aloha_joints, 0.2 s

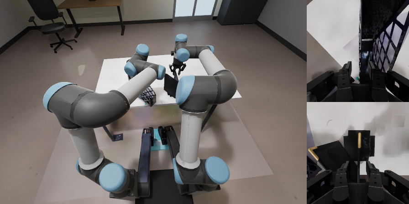R joints -185 -58 68 -100 -90 -7, 721 -174 220, 0 0 -100, 4 -100 0, 32. L joints -208 -73 88 -111 -71 -74, 650 146 249, 23 25 -94, 72 -69 -1, 33. Camera -116 44 914, 62 -1 -78, -6 -100 -3
[-3.634, -1.274, 1.544, -1.930, -1.236, -1.286, 0.38, -3.225, -1.012, 1.182, -1.742, -1.569, -0.117, 0.38]

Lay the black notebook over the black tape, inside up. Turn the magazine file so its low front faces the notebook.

[-3.628, -1.266, 1.553, -1.951, -1.237, -1.279, 0.38, -3.227, -1.009, 1.205, -1.762, -1.569, -0.116, 0.38]
